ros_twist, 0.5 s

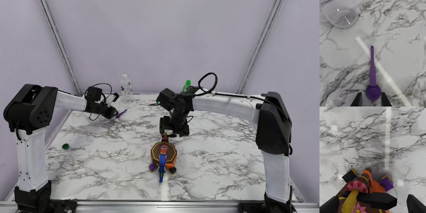R 281 -55 119, 18 16 -97, 0 -99 -16, 78. L 503 261 45, 58 -40 -71, -57 -82 0, 25. Camera -174 1 659, 77 -1 -64, 0 -100 1

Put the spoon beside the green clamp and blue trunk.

right_twist: {linear: {x: 0.000, y: 0.000, z: 0.000}, angular: {x: 0.00, y: 0.00, z: 0.00}}
right_gripper: {position: 0.079}
left_twist: {linear: {x: 0.022, y: -0.009, z: -0.028}, angular: {x: 0.00, y: 0.01, z: 0.00}}
left_gripper: {position: 0.026}
